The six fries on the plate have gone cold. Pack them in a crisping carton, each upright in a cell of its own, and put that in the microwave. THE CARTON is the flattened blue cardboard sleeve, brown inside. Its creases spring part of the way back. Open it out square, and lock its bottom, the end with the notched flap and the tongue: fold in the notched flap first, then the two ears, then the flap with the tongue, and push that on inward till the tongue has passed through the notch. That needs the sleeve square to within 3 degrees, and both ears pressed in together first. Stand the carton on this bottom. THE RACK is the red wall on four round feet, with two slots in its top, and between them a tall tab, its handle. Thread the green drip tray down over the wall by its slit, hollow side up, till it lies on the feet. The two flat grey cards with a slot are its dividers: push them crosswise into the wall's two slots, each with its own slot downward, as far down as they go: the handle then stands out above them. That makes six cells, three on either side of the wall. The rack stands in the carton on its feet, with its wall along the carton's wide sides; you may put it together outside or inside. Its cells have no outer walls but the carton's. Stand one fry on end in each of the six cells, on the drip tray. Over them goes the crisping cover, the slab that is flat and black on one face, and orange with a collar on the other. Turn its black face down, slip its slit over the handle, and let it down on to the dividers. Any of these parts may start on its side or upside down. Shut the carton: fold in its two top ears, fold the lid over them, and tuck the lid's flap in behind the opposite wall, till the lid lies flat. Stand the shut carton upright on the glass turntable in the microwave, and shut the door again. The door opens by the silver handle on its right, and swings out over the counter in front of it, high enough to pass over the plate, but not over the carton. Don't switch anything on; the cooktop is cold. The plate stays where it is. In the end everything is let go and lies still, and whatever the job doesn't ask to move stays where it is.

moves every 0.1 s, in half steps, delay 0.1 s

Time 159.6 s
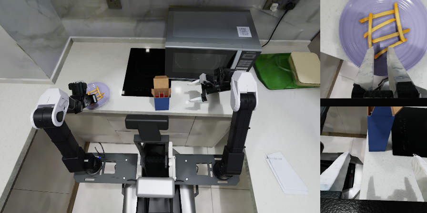C560 R534689378407536504504500600096 L395707383485575564597498525021

R510520506499494503500 L482502506497492502500
R510520506499494503500 L481502504498492501500
R510518506499494503500 L483504503497492499500
R508516505 L487502501498492501500
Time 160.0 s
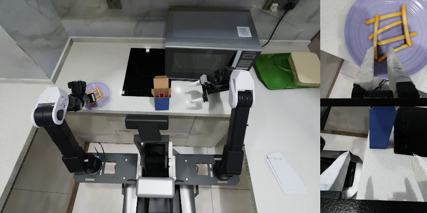C560 R536691378406535499499499600096 L393708384482576562596500529021

R505510504 L492500502
R503504501
hold
hold
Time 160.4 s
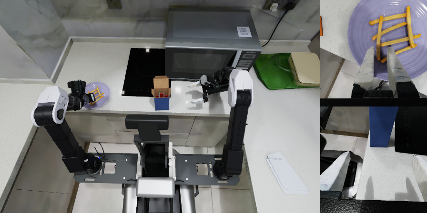C560 R536693379406535497497500600096 L391708384479577561595500532021

hold
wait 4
L498520501508498502500
L498538504514496503500
L500548496508498505500
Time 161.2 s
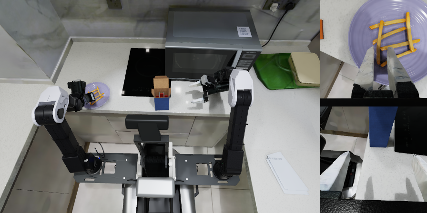C560 R537693379406534498498500600096 L390708386478574564594500533021

L503540493505500504500
L503528498
L503524498503500501500
L503520501504500502500
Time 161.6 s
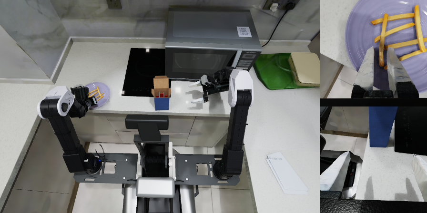C560 R537693379406534498498500600096 L389716385475570567594500535021

L504514500
L503514498
L504514500
L504516500
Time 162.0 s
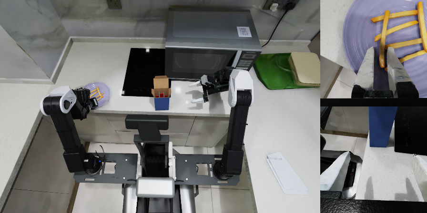C560 R537693379406534498498500600096 L389719385474569568594500535021

L503514498
L503508498500500500485
L503502498500500500485
L504500500500502500495
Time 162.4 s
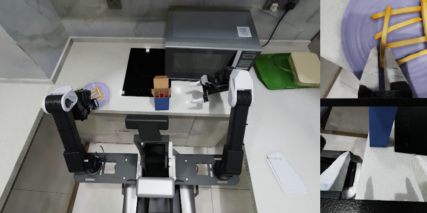C560 R537693379406534498498500600096 L389721385474569568593501536011

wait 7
L499488505504500500500
L498476513509500499500
L499450510505500501500
L501424506504502502500
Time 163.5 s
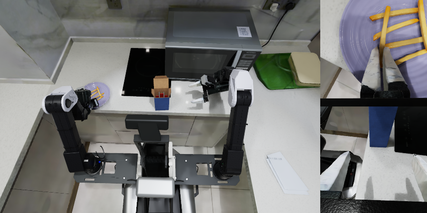C560 R537693379406534498498500600096 L390719386474568568594500535008

L510412508501514513500
L516418507497524523500
L524432509494526525500
L528442511494526525500
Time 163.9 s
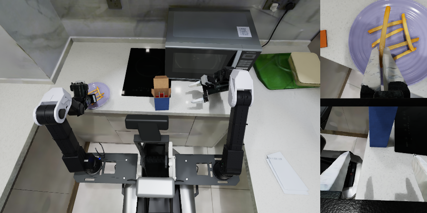C560 R537693379406534498498500600096 L392707386475568569596509526008

L533450513494528525500
L536454513494528525500
L536456513495528526500
L539456514495528526500
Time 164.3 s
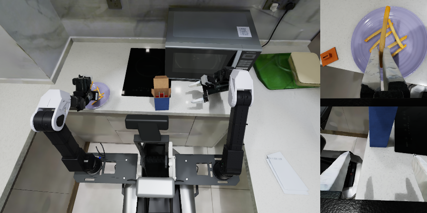C560 R537693379406534498498500600096 L398698387477568569596528505008

L540456513495528524500
L542456512495528524500
L541458510495528526500
L546460510495528526500
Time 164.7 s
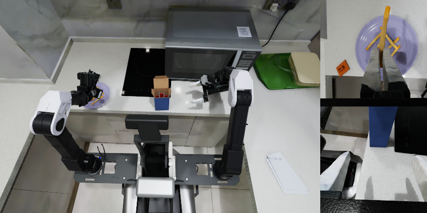C560 R537693379406534498498500600096 L405691389479568570588545483008

L547460509497528525500
L547460509497528525500
L549462508497528525500
L549464508497528525500
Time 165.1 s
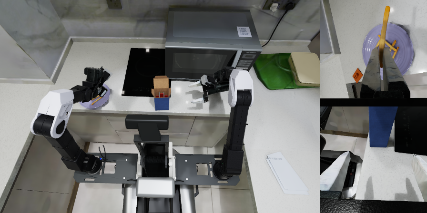C560 R537693379406534498498500600096 L415684391480567571570561462008

L551464504497528525500
L550464503497528525500
L553464503497530525500
L552466501497528525500
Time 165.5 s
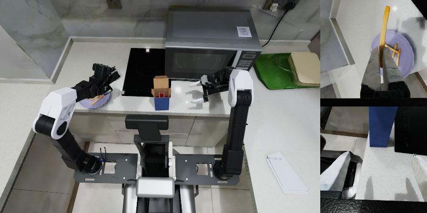C560 R537693379406534498498500600096 L424679391482567572550569448008

L554468500497528525500
L556470499498528527500
L555470498498528527500
L556476497495528526500
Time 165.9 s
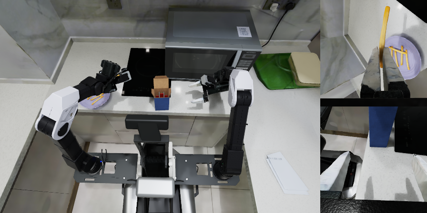C560 R537693379406534498498500600096 L435672390484565574521575438008

L556476497497528525500
L556476497498528527500
L554476493498528527500
L556478492498528527500
